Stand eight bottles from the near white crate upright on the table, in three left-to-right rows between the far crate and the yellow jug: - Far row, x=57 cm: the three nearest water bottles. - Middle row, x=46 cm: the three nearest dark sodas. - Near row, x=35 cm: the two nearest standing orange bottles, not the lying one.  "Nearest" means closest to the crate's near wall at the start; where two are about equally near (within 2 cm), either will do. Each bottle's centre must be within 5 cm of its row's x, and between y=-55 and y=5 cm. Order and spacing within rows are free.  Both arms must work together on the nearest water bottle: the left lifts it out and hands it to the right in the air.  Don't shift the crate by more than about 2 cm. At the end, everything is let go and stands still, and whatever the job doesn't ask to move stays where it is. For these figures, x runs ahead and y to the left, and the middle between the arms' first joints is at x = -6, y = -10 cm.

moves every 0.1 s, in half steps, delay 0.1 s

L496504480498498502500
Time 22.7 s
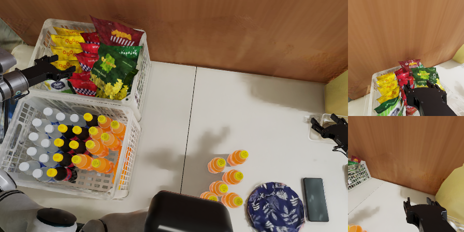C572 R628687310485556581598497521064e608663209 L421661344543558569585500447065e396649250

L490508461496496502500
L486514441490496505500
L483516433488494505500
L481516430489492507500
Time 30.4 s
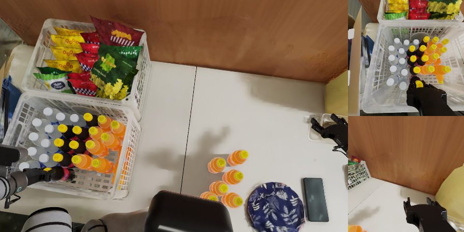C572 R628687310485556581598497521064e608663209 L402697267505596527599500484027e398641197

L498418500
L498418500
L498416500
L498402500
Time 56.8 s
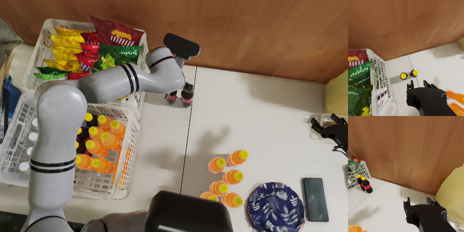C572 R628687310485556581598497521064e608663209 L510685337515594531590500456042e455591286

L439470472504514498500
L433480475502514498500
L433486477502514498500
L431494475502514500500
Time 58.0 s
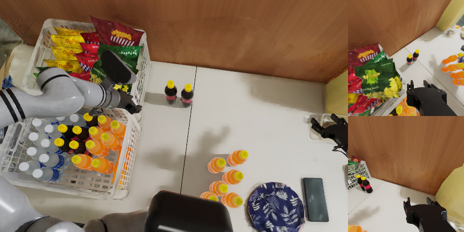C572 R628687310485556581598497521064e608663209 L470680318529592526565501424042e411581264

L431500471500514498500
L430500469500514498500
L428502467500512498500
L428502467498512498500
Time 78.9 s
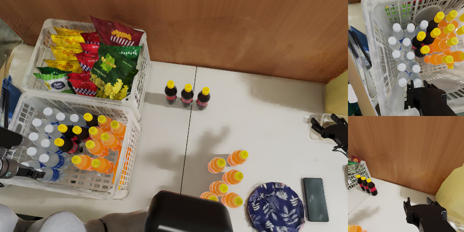C572 R628687310485556581598497521064e608663209 L388709266500600501594500466042e404579251

L500516500
L500514500
L500512500
L500506500
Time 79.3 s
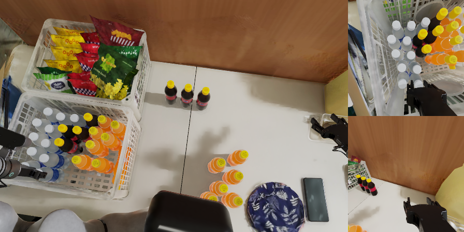C572 R628687310485556581598497521064e608663209 L388712266500600501594500466042e403581253

hold
hold
hold
L500500502500500500460
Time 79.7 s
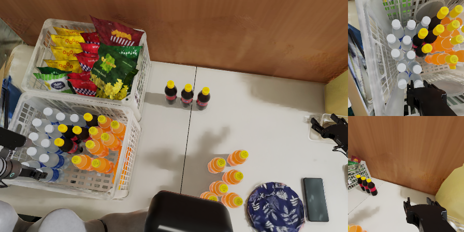C572 R628687310485556581598497521064e608663209 L388713265500600500594500466042e403581253

L500500502500500500460
L500500500500500500470
L500500500500500500471
L500500500500500500471
L500500500500500500471
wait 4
R488488499500498500500 L500480500
R474474499500496500500 L500460500
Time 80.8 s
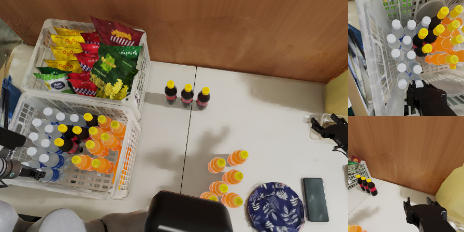C572 R627686310484556581598497521064e608662208 L387712265500600500594500467029e403579251

R453462495500490500500 L503436506
R441456492500488500500 L505422506
R439462492500486500500 L505420508
R443470494502486500500 L505422508
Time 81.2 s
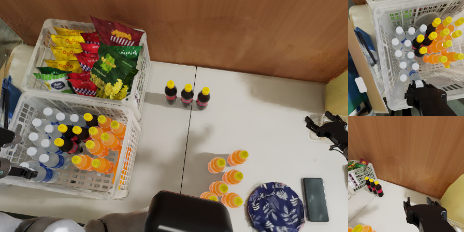C572 R618679309479556580596498527064e609662208 L387699265500600499595500468029e404574241

R461480496500492500500 L501446506
R455484497500492500500 L497448506
R445484496500488498500 L499436506
R453488497500488500500 L499448506
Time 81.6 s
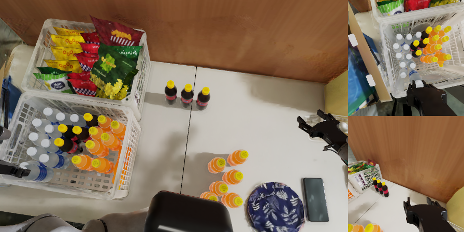C572 R608675308474556578594498533064e609661208 L388687266500600500594500466029e403575226

R461492496500492500500 L500448504
R461494496500492500500 L503434506
R455494497502490500500 L499426510
R468496497500492502500 L500450502
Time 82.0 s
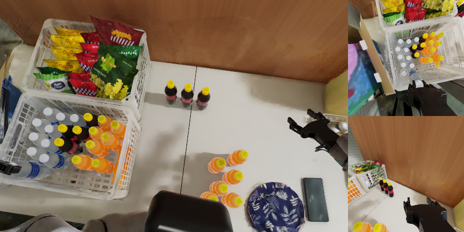C572 R599673308468556577592497540064e609662209 L388673267500600500594500466029e402576219

R466496498500492502500 L509450505
R461496496500490500500 L517438508
R453496497500488500500 L518430514e490512499
R466498498500492502500 L513452507e490510503
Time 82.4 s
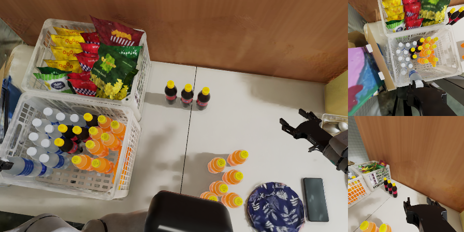C572 R592672307463556575589498546064e609662210 L391661269500600500594500467029e402577218

R466496498500492502500 L528458513
R457496496500490500500 L544456518
R451494495500488500500 L553452523
R468496497500492500500 L531470513
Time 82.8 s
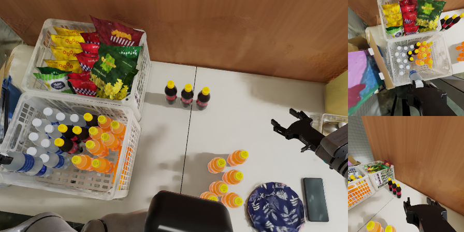C572 R586672306459556573587498550064e608663211 L397653271500600500594500467029e401577219

R459496496502490500500 L538482514
R441494494500486502500 L552482519
R427492494500482502500 L569484525
R427492494502482502500 L569492523
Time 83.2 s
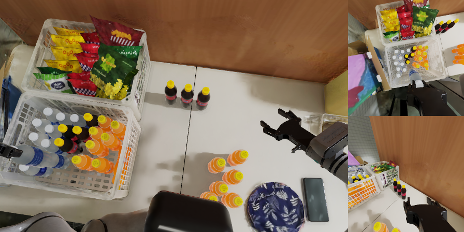C572 R575670305453555569582498558064e607663214 L407648276500600501595500467029e401576225

R427492494500482502500 L571498523
R429492493500482502500 L571500525
R429490493502480500500 L571500525
R427492492500482500500 L569500525
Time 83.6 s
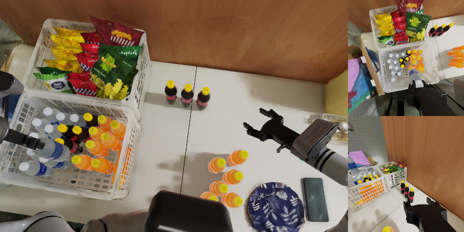C572 R561669304444554562574498568064e606664219 L421648280500600500595500467029e403575232

R427490494500482500500 L571500525
R429492493502482500500 L571500523
R431492493502484502500 L571500523
R431492493500484502500 L571500523
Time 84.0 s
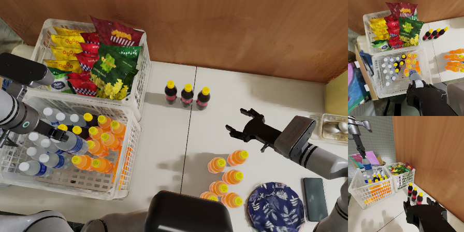C572 R548668303437554556566499575064e605664224 L433648285500600500594500467029e406573241

R431490495500484502500 L571498525
R429490495502484500500 L573498525
R429490495502484500500 L571500525
R429488495502484502500 L573500525
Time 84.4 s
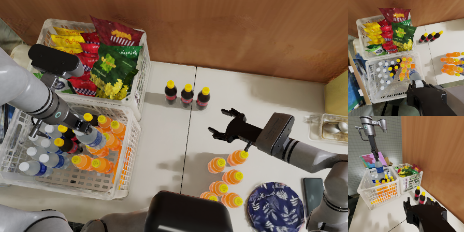C572 R533666301431554548556499583064e601663232 L449648290500600500594500467029e414571252

R429488495500486502500 L571498525
R429490493500488502500 L573498523e558486538
R429490493502488500500 L571500523e562488534
R429490493502486500500 L573498523
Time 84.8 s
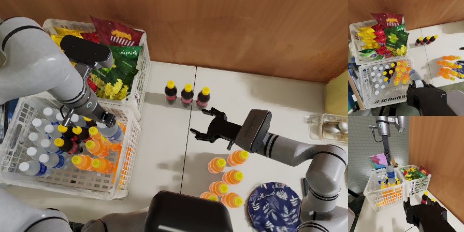C572 R519665300426554541549500587064e597663240 L463648295500600500594500467029e424569261

R429488495502488502500 L573500525
R431490495500490502500 L571500521
R457494496500494500500 L543500512
R464494498 L537500508
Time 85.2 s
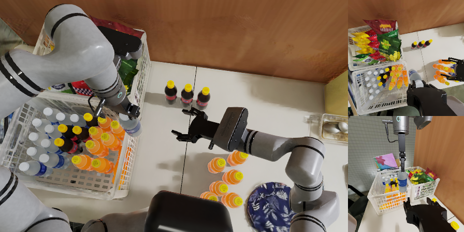C572 R508663299424553537543500590064e592662246 L474648299500600500594500466029e434569266

R462496498 L537500512
R457492492502496502500 L542500514
R472494497 L527500507
R476496499 L514498503
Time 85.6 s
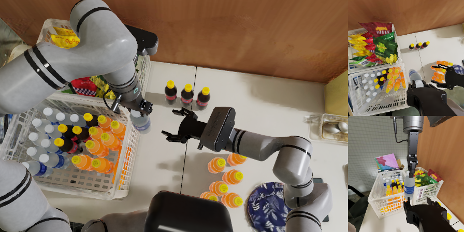C572 R501663298423553536542500591064e588661249 L481648302500600500594500466029e440570269

R478496498 L506498499
R477496496 L504498500
R480496498 L504498500
R482496498 L504496500
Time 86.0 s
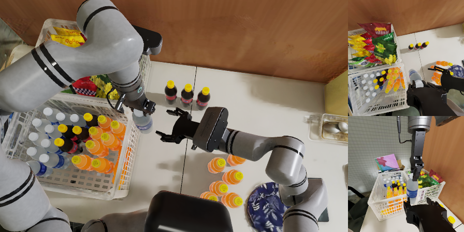C572 R496662298423553536542500591064e585661251 L483648302500600500594500466029e442570270

R484496498 L504496500
R484498498 L504498500
R486498497
R490498499
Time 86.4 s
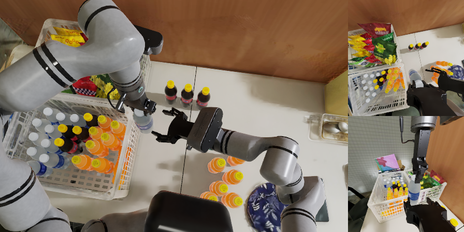C572 R494662298423553536542500591064e584661252 L483648302500600500594500466029e442570270

R496498500
hold
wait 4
R481498506
R465498512
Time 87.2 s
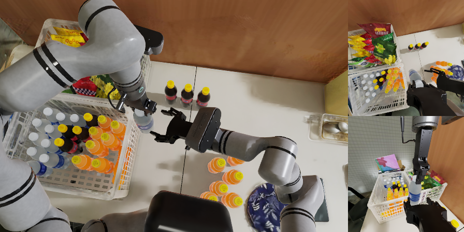C572 R492662298423553536542500591064e582661253 L483648302500600500594500466029e442570270

R471498507
R477500506
R477502508
R477500506e499484514
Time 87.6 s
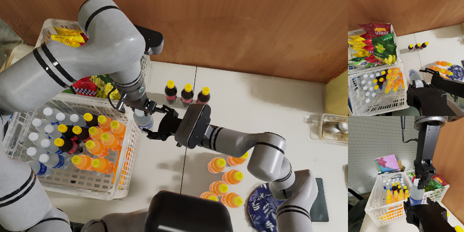C572 R487662300423553536542500591064e579660255 L483648302500600500594500466029e442570270

R480500504e505482514
R489500507
R489500507
R487500507
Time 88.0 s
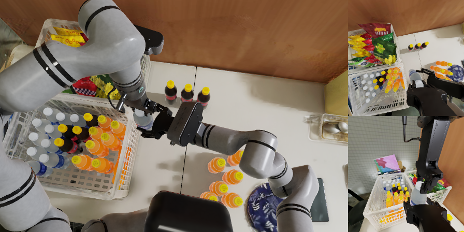C572 R483662301423553536542500591064e578658257 L483648302500600500594500466029e442570270

R484500504
R490500501
Re509490505
Re511490505
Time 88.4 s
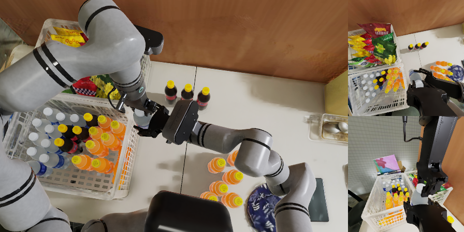C572 R481662301423553536542500591064e577657258 L483648302500600500594500466029e442570270

R504500504
hold
hold
hold
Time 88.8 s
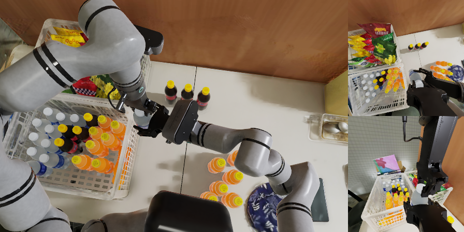C572 R481662302423553536542500591064e578656259 L483648302500600500594500466029e442570270

R500500500498500500460
R500500500498500500460
R500500500500500500460
R500500500500500500460
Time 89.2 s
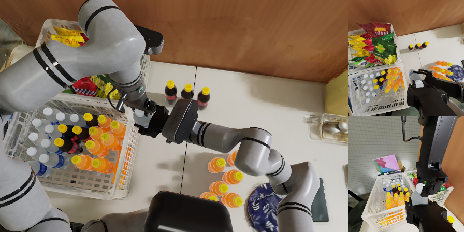C572 R481662302423553535542500591053e578656259 L483648302500600500594500466029e442570270

R500500500500500500460
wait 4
L500500500500500500514
L500500500500500500514
R500498500 L500500500500500500512
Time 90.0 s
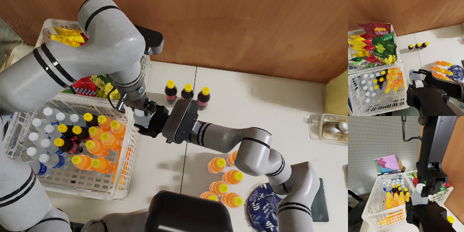C572 R481662302423553535542500591053e579656259 L483648302500600500594500466039e442570270

R500496500 L498498500
R502516504 L498478500
R507536507 L498460500
R525536526 L473462491498502500500
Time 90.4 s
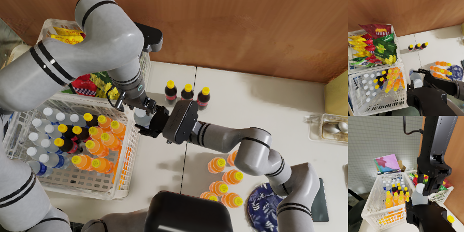C572 R482666302423554535541500591053e580657257 L483644302500600501594500466042e441569269

R541524542e536502482 L446472481498506502500
R552512553500508502490e539494488 L430494481498506502500
R556508553500512500490 L430514483496508500500
R554502553500514502490 L428524483496508500500
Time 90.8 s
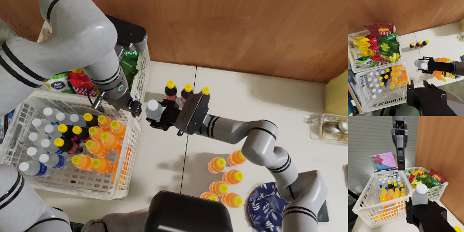C572 R490670310424554537544500590053e585659254 L474641299500600499592500461042e435568266

R554502553500516502490 L430524483496508502500
R554504553500520502490 L430524483496510502500
R554504553500522502490 L430526485496512502500
R556504555502522502490 L428526483496512502500
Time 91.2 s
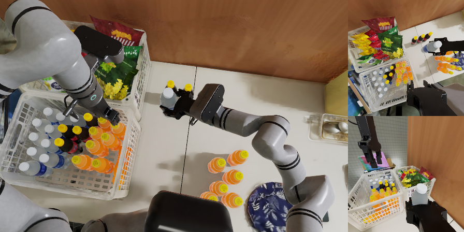C572 R501672320429554545554500584053e588659252 L460646295498600496588500453042e425569262

R556502555502524500490 L428524481496510502500
R556502555500526500490 L428524481496510502500
R554502555502524500490 L428526483496512502500
R554504555502524502490 L428526481496512504500
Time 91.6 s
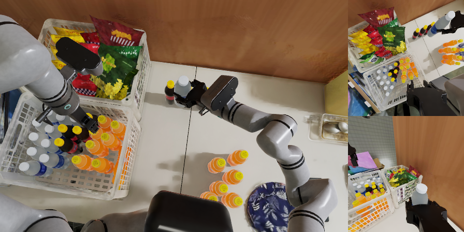C572 R513673332439554558569500573053e590660250 L445651291497600494582499443042e415571256

R554504555502526502490 L428526481496512504500
R554502553502528502490 L430524481496514504500
R552502551502526500490 L429524479494514505500
R552502553500526500490 L429526479494514505500
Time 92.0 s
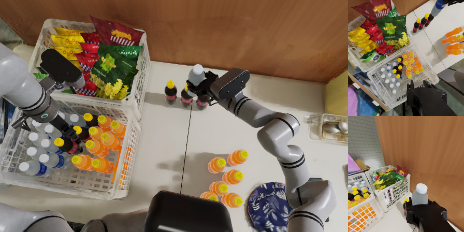C572 R524675342451554568581500558053e589660250 L431656288493599492575500434042e410572250

R552502553502526502490 L427526479496512504500
R548498553504526502490 L429526479496512504500
R550502551502526500490 L429526479496512504500
R550506551502524500490 L429526479496514504500
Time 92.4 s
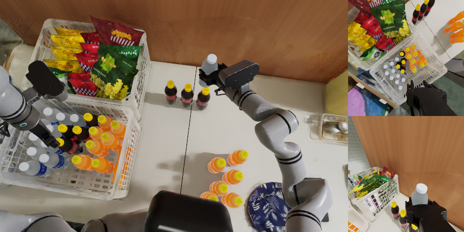C572 R536677353465554576591500542053e587661251 L418661284489599490567500426042e406573244

R548508551502522502490 L429524477496514504500
R545520548502522500490 L429524477496512504500
R543526544502522500490 L429524479496512504500
R536538536502520500490 L431528479496512504500
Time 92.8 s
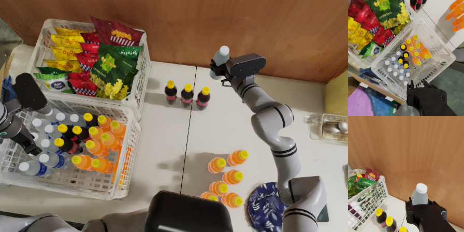C572 R546682362478554581597500526053e584662252 L404666281486598490558500419042e405574239

R534546533502520500490 L433530477496512504500
R525554526502518502490 L435536477496510504500
R522562518502516500490 L437540478496510504500
R515566512502512500490 L444548480496510504500
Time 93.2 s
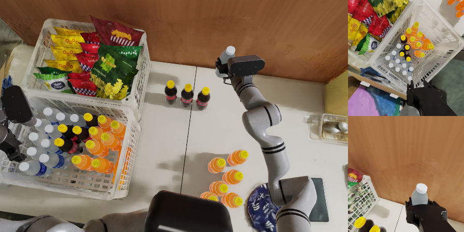C572 R553694367489553584599500512053e579664251 L391673277482598490550500413042e404574237

R513566509500508500490e499506492 L450552479496510504500
R511566507e512500495 L456560480496510504500
R519562510 L462562482498510504500
R519564510 L470566483498506502500
